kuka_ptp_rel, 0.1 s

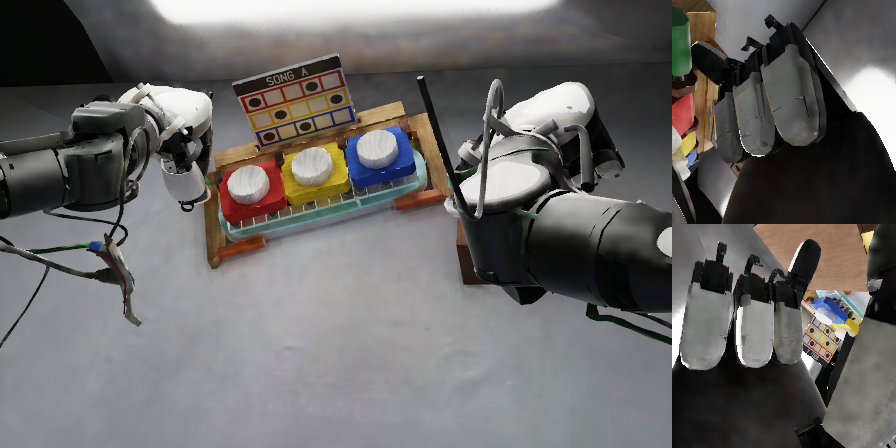R joints -23 -57 47 -80 -52 17, 445 -188 122, -1 26 -97, -100 -6 0, 39, tips 38 107 70, 42 41 77, 22 76 5, 36 77 -8, 48 76 -26. L joints 27 -75 81 -105 -37 154, 545 221 47, 9 -42 -90, 97 25 -2, 14, tips 37 -87 63, 37 -44 65, 23 -70 6, 37 -68 -8, 51 -65 -21. Camera 6 -211 719, 56 29 -77, 20 -96 -22

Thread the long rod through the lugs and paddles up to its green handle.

R: GRIP(45.1)
L: PTP_REL {A1 -0.20, A2 -0.35, A3 0.15, A4 -0.11, A5 -0.20, A6 0.19}
L: GRIP(7.1)
